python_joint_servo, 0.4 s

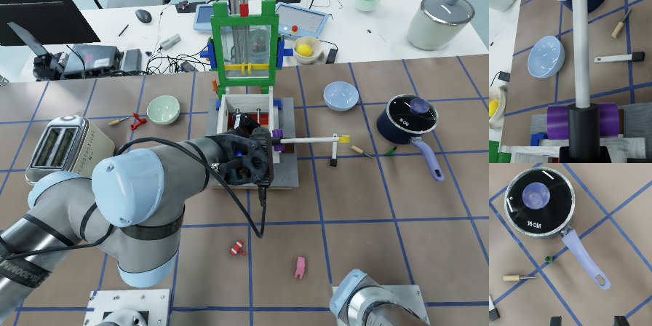R joints 48 -101 80 -84 -85 -4, 445 -555 497, 23 -10 -97, -59 -80 -6, 36. L joints -116 -81 -118 -24 75 67, 424 -49 369, 54 -52 -66, -79 -6 -60, 19. Camera 182 -28 795, 41 4 -91, -2 -100 -6
right.servo_j([0.841, -1.759, 1.388, -1.465, -1.487, -0.073])
right.gripper.move(0.036)
left.servo_j([-2.020, -1.412, -2.056, -0.419, 1.316, 1.167])
left.gripper.move(0.019)

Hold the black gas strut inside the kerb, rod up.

right.servo_j([1.193, -1.730, 1.276, -1.440, -1.465, 0.359])
left.servo_j([-1.872, -1.329, -2.075, -0.268, 1.268, 0.764])
left.gripper.move(0.000)
